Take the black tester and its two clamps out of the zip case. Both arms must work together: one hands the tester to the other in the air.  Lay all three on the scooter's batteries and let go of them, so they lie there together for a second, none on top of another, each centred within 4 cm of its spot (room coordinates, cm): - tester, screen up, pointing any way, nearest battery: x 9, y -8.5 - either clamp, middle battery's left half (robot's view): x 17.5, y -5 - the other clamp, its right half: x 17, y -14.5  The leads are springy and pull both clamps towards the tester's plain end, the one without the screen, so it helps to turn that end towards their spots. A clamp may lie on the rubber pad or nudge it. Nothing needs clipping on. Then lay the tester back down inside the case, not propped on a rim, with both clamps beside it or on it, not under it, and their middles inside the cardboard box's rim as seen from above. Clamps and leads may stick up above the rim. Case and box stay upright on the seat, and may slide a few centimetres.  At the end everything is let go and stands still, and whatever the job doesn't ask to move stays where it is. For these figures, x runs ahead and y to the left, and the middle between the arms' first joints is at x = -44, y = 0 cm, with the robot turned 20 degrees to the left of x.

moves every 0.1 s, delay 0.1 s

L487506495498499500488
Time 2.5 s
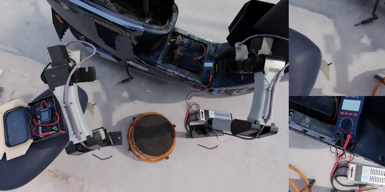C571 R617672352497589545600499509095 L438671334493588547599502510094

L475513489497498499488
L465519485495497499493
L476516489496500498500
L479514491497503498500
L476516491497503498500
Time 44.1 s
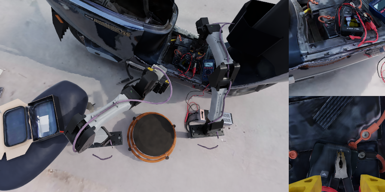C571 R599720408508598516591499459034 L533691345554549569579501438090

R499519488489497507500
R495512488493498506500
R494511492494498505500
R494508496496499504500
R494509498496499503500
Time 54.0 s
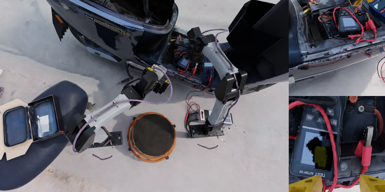C571 R588711386517596524593492464033 L533691345554549569579501438090

R504466505514504500500
R504467507513503500500
R504468507513503500500
R504468507513502500500
R504468507513502500500
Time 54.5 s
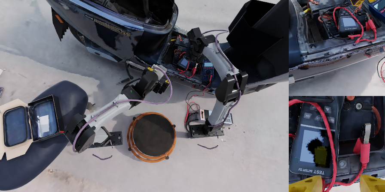C571 R588710385518595524593492463033 L533691345554549569579501438090

R504471506512502500500
R502479506509502500500
R500490505505501500500
R499499504
R499501503
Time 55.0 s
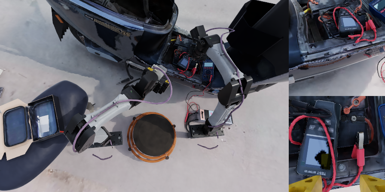C571 R589702386519592533592496461033 L533691345554549569579501438090

R499501502
R499502502
R499502502
R499501501
R499501501
R499501501
R499502501
R499503500
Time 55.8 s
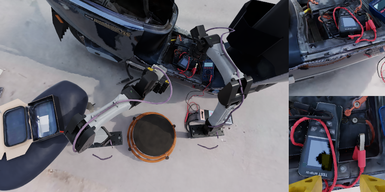C571 R589702387519592534592496460033 L533691345554549569579501438090

R500503500
hold
hold
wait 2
R506514497495500503500
R512527494489500505500
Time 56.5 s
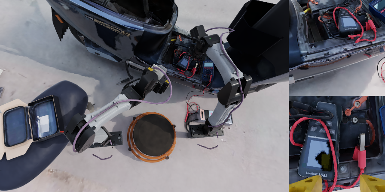C571 R589703387518592534592496461033 L533691345554549569579501438090

R512530493488500506500
R516540491485500507500
R515544488483499508500
R511537489485498508500
R511538489485498508500
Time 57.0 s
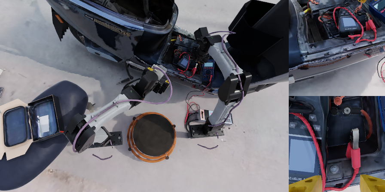C571 R596715386512598518591497458033 L533691345554549569579501438090

R510536488485498508500
R509533487486498507500
R507532487488498506500
R504529488491498505500
R501522490494498504500
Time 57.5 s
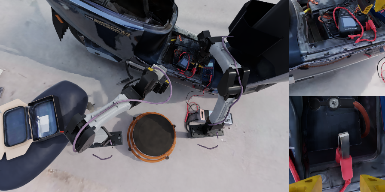C571 R599725384505600506591497458033 L533691345554549569579501438090

R500519493496498503500
R500518494497499502500
R501518494497499502500
R501516494497499502500
R501515494497499502500
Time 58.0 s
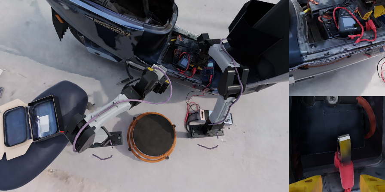C571 R599730384504600505591498459033 L533691345554549569579501438090

R501515494497499501500
R502516493497499501500
R502517492497499501500
R502515492497500501500
R502511493497500501500
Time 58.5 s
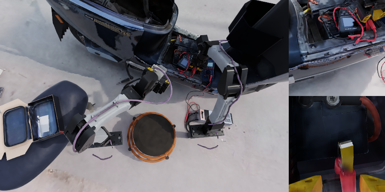C571 R599733384504600505591499459033 L533691345554549569579501438090

R502508494497500501500
R502508493497500501500
R502507493496500501500
R502507493496500501500
R502507493497499501500
R501505493
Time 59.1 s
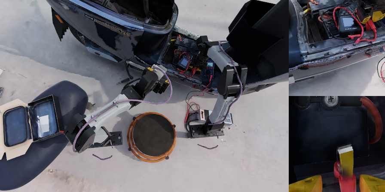C571 R600734383503600504591499459033 L533691345554549569579501438090

R500502495
R499498500
R499497501
R500497501
R500497501
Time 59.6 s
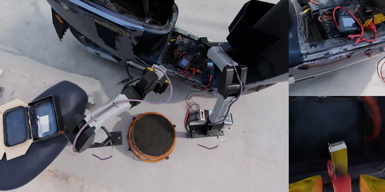C571 R600736382503600502592498460033 L533691345554549569579501438090

R500497501
R500497501
R500497501
R500497501
R500497501
R500497501
R500497501
R500498501
R499498501
R500498501
R500498501
R500498501
R500498501
R500498501500501500495
R500498501500501500495
R499498501500501500490
R500498501500500500490
R500498501500500500490
R500499500500500500490
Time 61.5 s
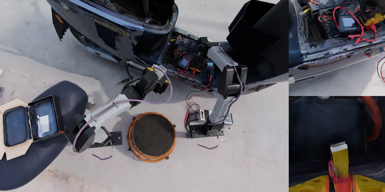C571 R600735382503600503592498460018 L533691345554549569579501438090

R500500499500500500491
R500500499500500500492
R500500500500500500493
R500500500500500500495
R500500500500500500495
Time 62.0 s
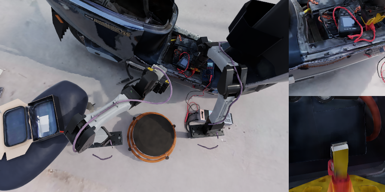C571 R600735382503600502592498460014 L533691345554549569579501438090

R500500500500500500505
hold
hold
hold
R500491500
R500481500
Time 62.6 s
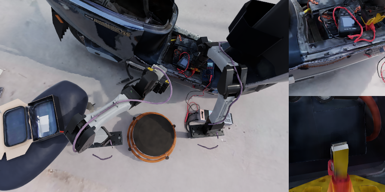C571 R600735382503600502592498460014 L533691345554549569579501438090

R500474501
R501470502501499500500
R505474508501495499500
R509481515502490499500
R513489526503485499500
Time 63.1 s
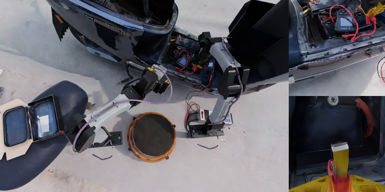C571 R600724386503600506593500463014 L533691345554549569579501438090

R516501532503481498500
R515512537501479497500
R514519537500478497500
R511520539500479497500
R510518539500480497500
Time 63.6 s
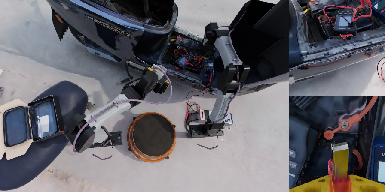C571 R606720401503599515599500483014 L533691345554549569579501438090

R506517527499485498500
R505518523499487499500
R504519519497488499500
R504519522498488499500
R503520516498491500500
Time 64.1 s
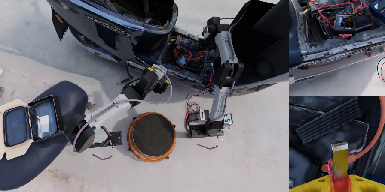C571 R609720413502598521600498498014 L533691345554549569579501438090

R502525508496493500500
R501527506495494500500
R501527509497495500500
R501527507497496500500
R500527502496497501500
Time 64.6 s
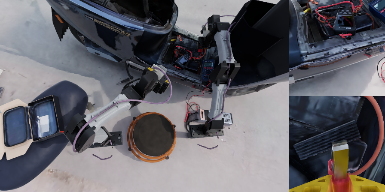C571 R610722416502598521600497504014 L533691345554549569579501438090

R500528502496498501500
R500531502496499501500
R500532503497499500500
R500529504
R500522505
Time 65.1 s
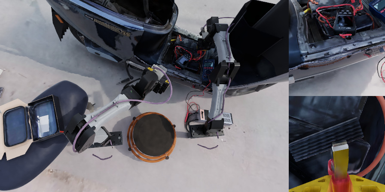C571 R610727415502599517600497505014 L533691345554549569579501438090

R500514507
R500513506
R500513504
R500513503
R500513502
